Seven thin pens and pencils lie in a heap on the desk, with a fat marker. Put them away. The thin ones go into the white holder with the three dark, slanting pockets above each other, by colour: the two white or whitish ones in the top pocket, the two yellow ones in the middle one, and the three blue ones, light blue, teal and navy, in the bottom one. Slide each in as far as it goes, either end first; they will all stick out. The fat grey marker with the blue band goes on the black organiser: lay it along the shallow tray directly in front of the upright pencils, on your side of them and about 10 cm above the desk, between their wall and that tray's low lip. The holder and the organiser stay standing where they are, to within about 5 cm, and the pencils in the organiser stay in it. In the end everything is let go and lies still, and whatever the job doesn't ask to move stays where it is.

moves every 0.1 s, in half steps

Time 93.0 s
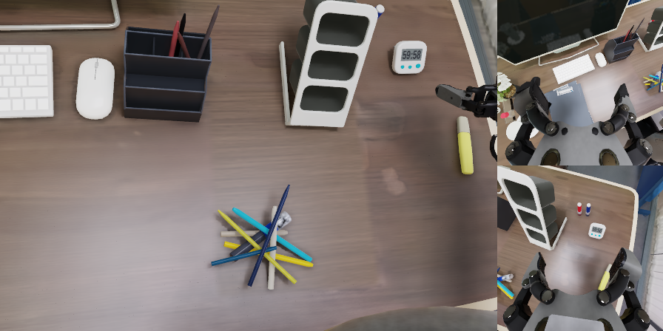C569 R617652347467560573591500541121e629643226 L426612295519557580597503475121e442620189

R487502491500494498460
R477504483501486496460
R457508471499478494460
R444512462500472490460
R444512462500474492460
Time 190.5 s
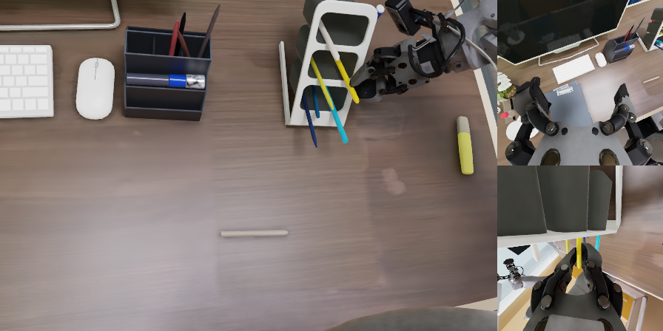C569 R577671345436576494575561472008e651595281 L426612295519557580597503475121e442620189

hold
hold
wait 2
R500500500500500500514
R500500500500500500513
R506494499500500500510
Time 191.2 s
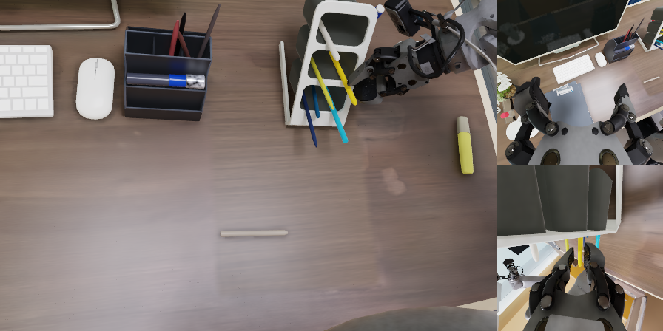C569 R577671345436576494575561472017e651595281 L426612295519557580597503475121e442620189

R511488498
R516468491500494498500
R520450484503486496500
R501438464507476493505
R483436442508470489505
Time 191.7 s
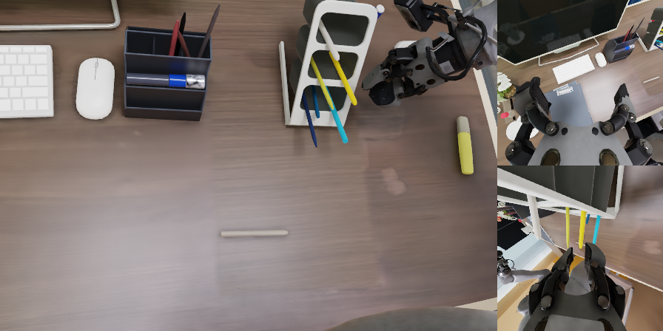C569 R579662338440579488580557483022e655590279 L426612295519557580597503475121e442620189

R462454435508470491500
R454474444507474493500
R454486446506476493500
R468488465503484495500
R464496466503484495500e486510509
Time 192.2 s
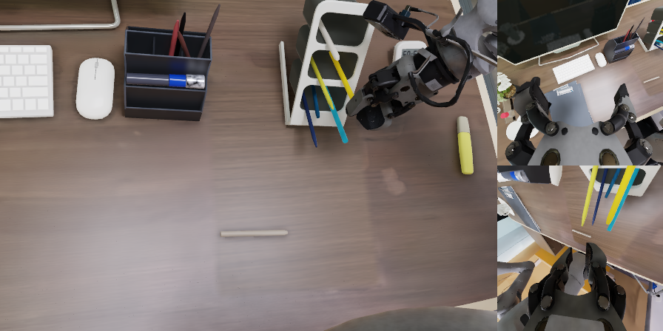C569 R570658325449584480585552502024e655587280 L426612295519557580597503475121e442620189

R455506458506480493500e479514514
R440506445503476495500
R458504463503482496500
R462510466503482496500
R455516460506478493500
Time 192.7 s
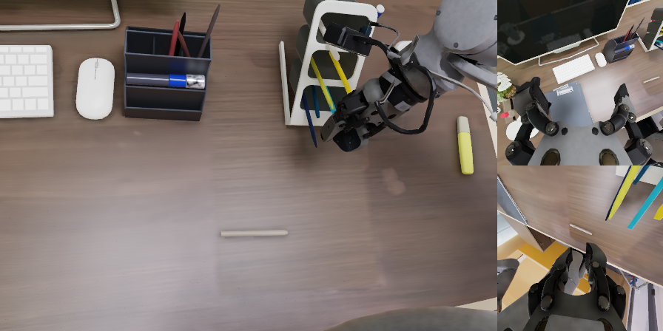C569 R561660316457587476586548516024e650589283 L426612295519557580597503475121e442620189

R445518450506474493500
R444522452506472491500
R448528455506470491500
R457522463506474493500
R460526463506472491500
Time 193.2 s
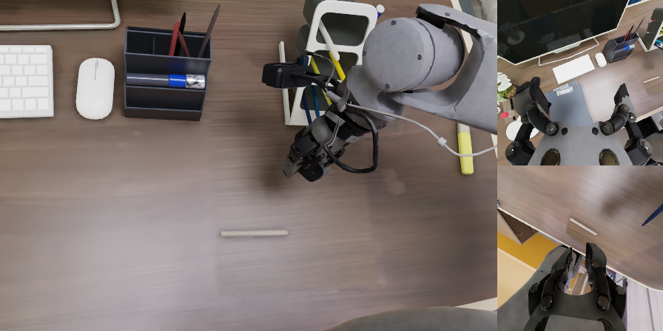C569 R548667303471591471583539541024e637590291 L426612295519557580597503475121e442620189

R458532463506466489500
R467520471504476493500
R472520478506476493500
R472530478508470489500
R466534469507462487500
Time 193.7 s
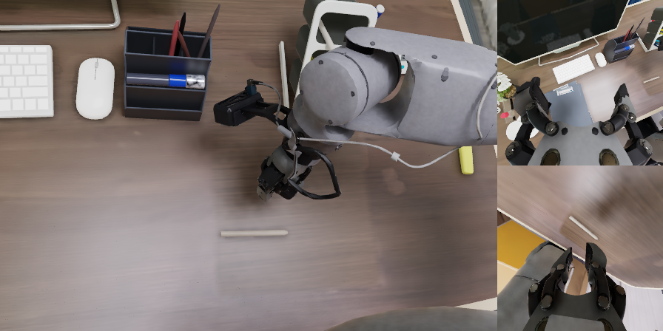C569 R542674297485594471574530560024e625591295 L426612295519557580597503475121e442620189

R468532469507462487500
R472530476509462487500
R476528479509462487500
R479526482509462487500
R481524484509462487500
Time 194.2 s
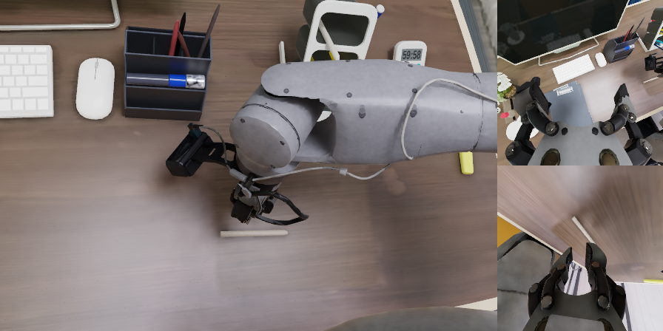C569 R536683290507597476549517585024e604590297 L426612295519557580597503475121e442620189

R482522486509462487500
R484520489509462487500e424478493
R486518489509462487500e424474491
R489514496509464487500
R492508498506478493500
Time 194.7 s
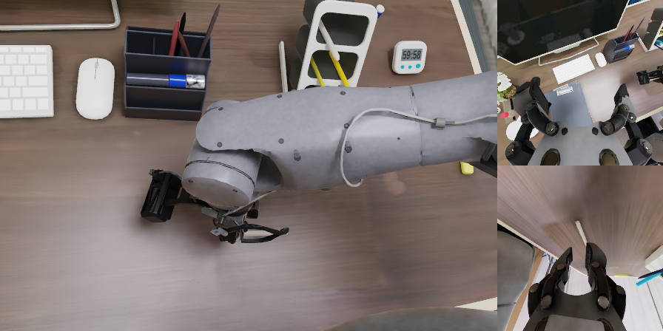C569 R533688287523596487521508597024e588587295 L426612295519557580597503475121e442620189

R492508498506480493500
R494510499506476491500e456484487
R493508494506476493500e456482487
R494506499507476493500
R494508499508476491500
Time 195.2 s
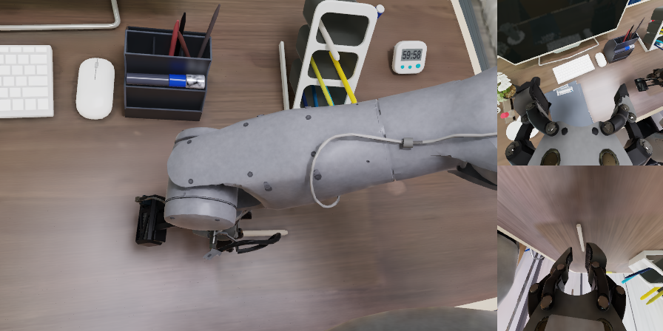C569 R533690286530595496504503600024e580585292 L426612295519557580597503475121e442620189

R493508496506476491500
R493506496503486496500
R496502497
hold
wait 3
R502510500
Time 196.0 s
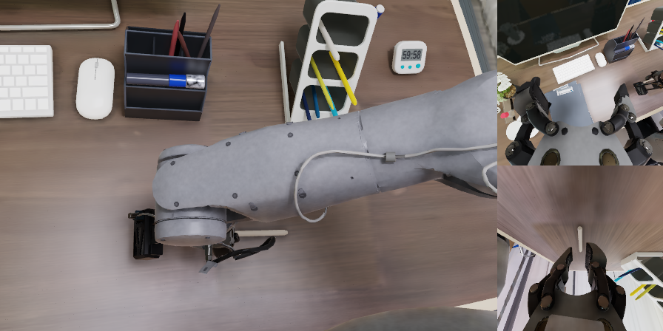C569 R532692285534594502493500600024e575586290 L426612295519557580597503475121e442620189

R502522500
R504536499
R506546499498498498500
R505542497
R503534496
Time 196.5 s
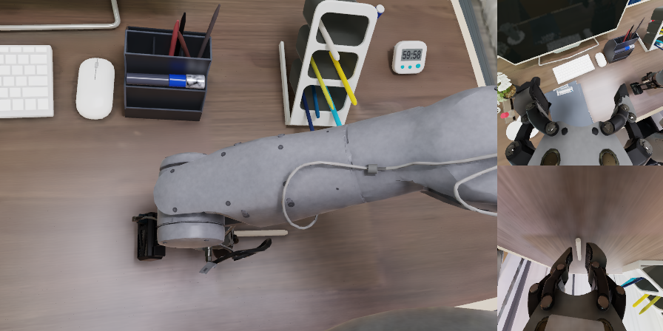C569 R533700286535594502493501600024e574591288 L426612295519557580597503475121e442620189

R501520496
R501512496
R498504498500500500476
R498502498500500500476
R498500500500500500487
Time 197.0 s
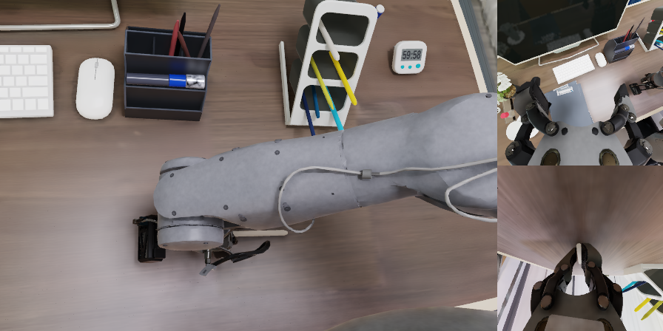C569 R533703286535594502493501600008e574593287 L426612295519557580597503475121e442620189

R500500500500500500493
R500500500500500500493
R500500500500500500493
R500490500
R500480500
R503454507502494509493
R505434513507488516493
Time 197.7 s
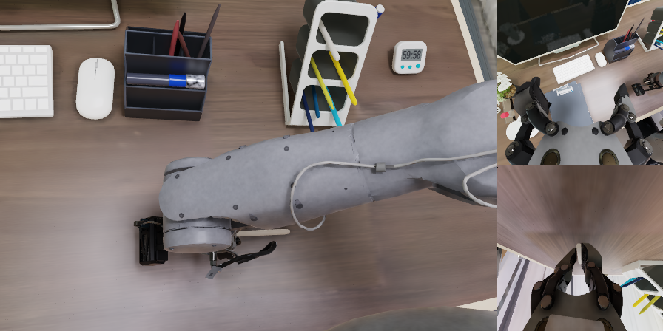C569 R533697285531595504489499599008e576589290 L426612295519557580597503475121e442620189

R512432521507486516493e558442536
R516442520505486515493e557450530
R512466513502494509493
R505486507
R499496504
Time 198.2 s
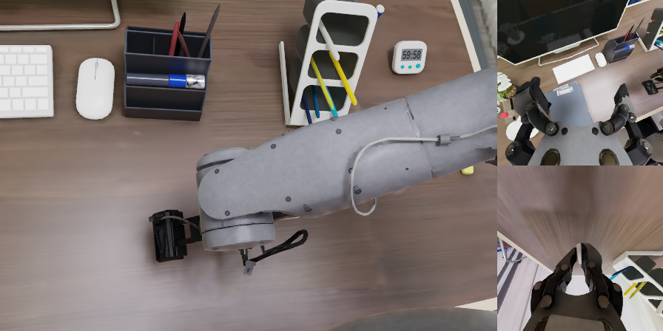C569 R536688288523597509482495598008e586579295 L426612295519557580597503475121e442620189

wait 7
R505488507503496505493
R511476516504492509493
R528450534507486518493
R541430547509480524493
R555420552511478527493
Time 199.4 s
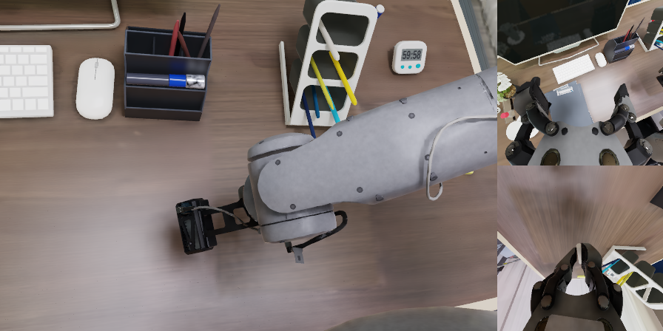C569 R540677295507598516471486595008e600569297 L426612295519557580597503475121e442620189

R558420546511478527493
R565426542511480527493
R565428540511480527493e651456467
R565434540511480527493e655472452
R563438541511482527493
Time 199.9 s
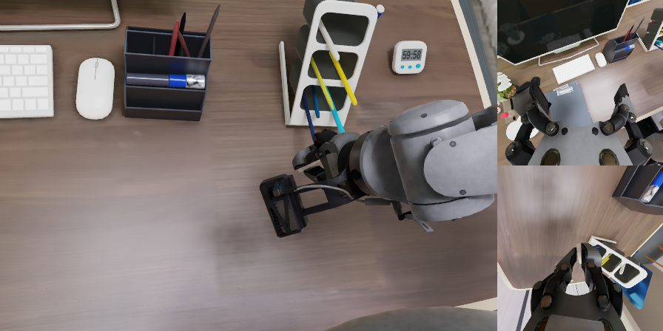C569 R552660304481595524457470585008e632556292 L426612295519557580597503475121e442620189

R562444547511482527493
R557446552511482527493
R550456557509484526493
R541464559511484529493
R531474559511484529493e565544442
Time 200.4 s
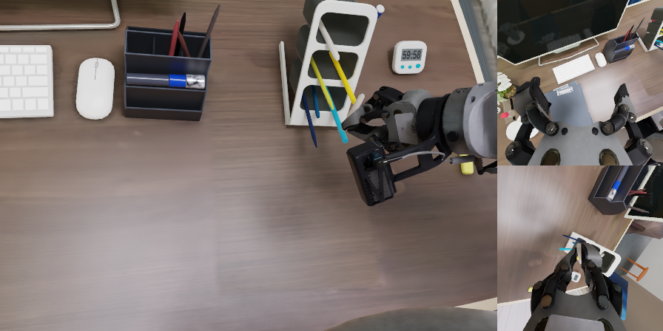C569 R563646317450583526450448569008e661557273 L426612295519557580597503475121e442620189

R526482554509482526493e545544458
R517490548509482526493
R513496546509482526493
R510500543509480526493
R508504540509480524493
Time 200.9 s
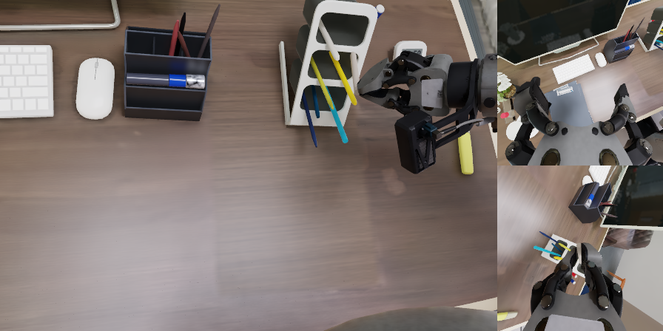C569 R565641329426564521454429553008e666565269 L426612295519557580597503475121e442620189

R508514540506484520493
R506520540505486515493
R507530546503492507493
R508540551
R506542550
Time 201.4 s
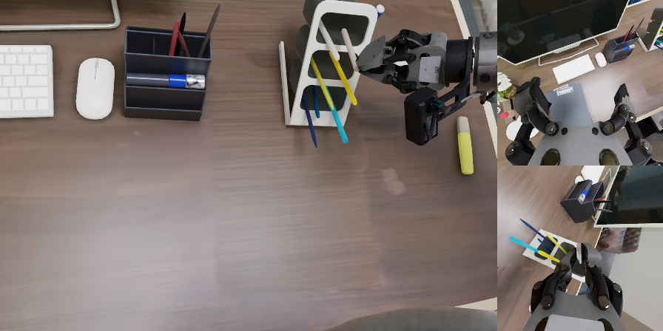C569 R567645339419556517457423547008e661568275 L426612295519557580597503475121e442620189

R505540548e469528534
R502528529e482524521
R502528523
R502528523
R503528525
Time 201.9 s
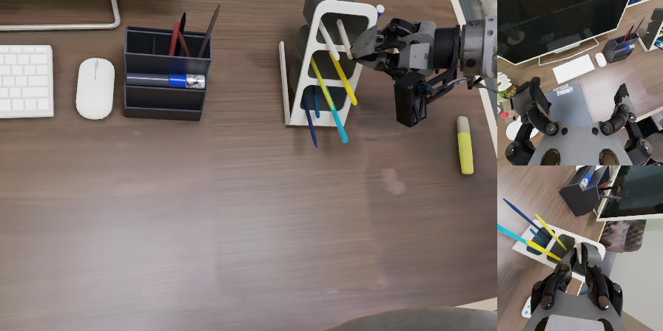C569 R568653349419556517457423547008e655572282 L426612295519557580597503475121e442620189

R502522519
R501518515
R500516512
R498514510
R498512508
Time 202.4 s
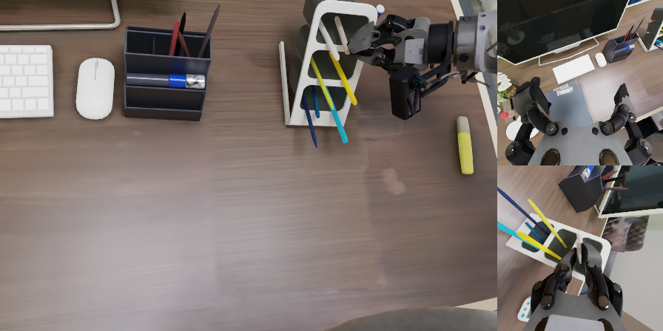C569 R569656353419556517457423547008e651575284 L426612295519557580597503475121e442620189

R498512508
R500512508
R499510506
R498506502
hold
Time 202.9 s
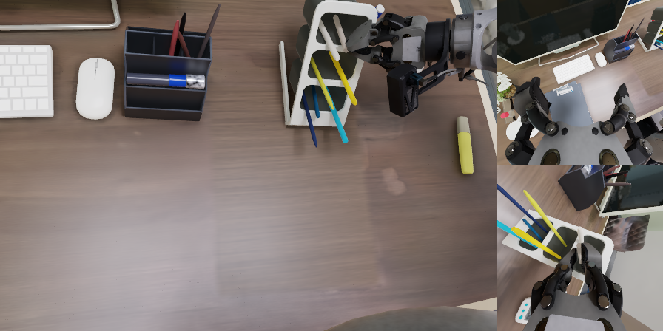C569 R569658354419557517456423547008e650576285 L426612295519557580597503475121e442620189

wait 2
R498502498500498500514
R500500498500500500513
R507496497500500500510
R509492496
R528478491
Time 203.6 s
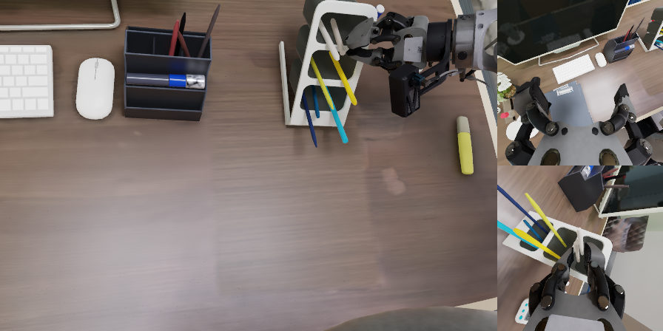C569 R569657353419556516457423547019e651575284 L426612295519557580597503475121e442620189

R540466484
R557442481
R564426478
R565418482502502500540
R561420482502502500540
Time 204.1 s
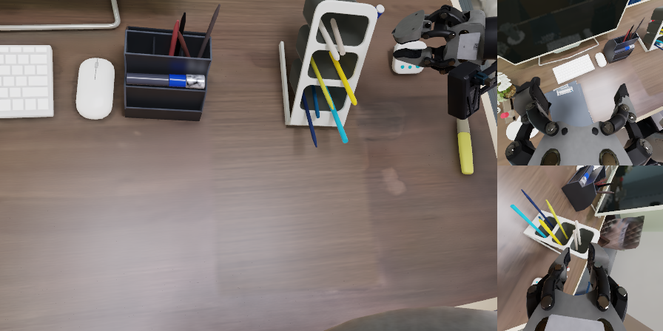C569 R583642348419557516456424547041e662569274 L426612295519557580597503475121e442620189

R544442486502502502540
R530462492500502502540e525502468
R515486495500500500540e513508484
R506492501502500500540
R502502498500500500527
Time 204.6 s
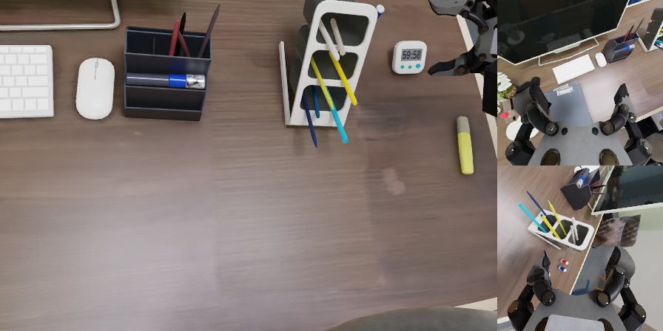C569 R588635346419556517457423547111e667568268 L426612295519557580597503475121e442620189

R500502498500500500513
hold
hold
hold
hold
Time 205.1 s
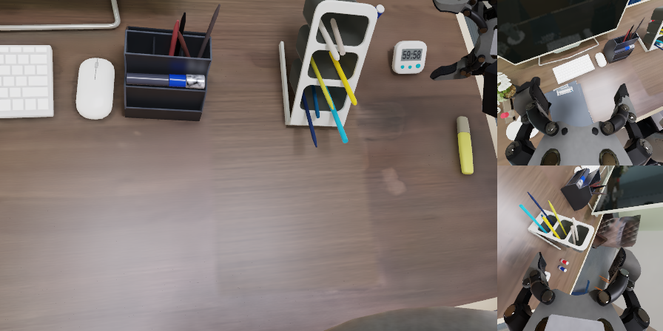C569 R588635346419556517457423547119e667568268 L426612295519557580597503475121e442620189

hold
hold
hold
hold
hold
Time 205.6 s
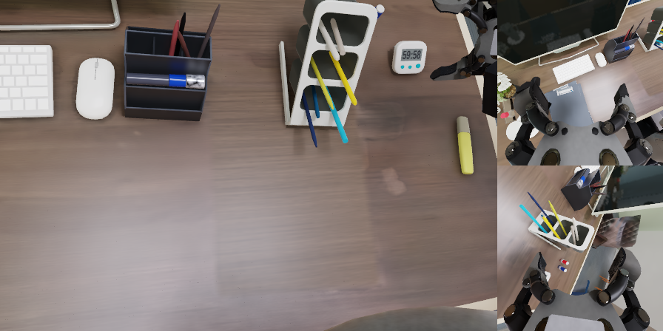C569 R588635346419556516457423547119e667568268 L426612295519557580597503475121e442620189

hold
hold
hold
hold
hold
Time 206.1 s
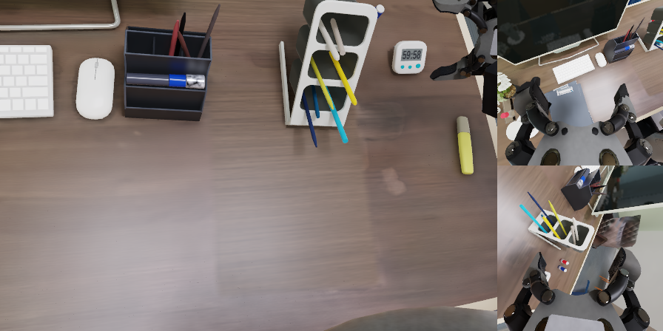C569 R588635346419556517457423547119e667568268 L426612295519557580597503475121e442620189

done
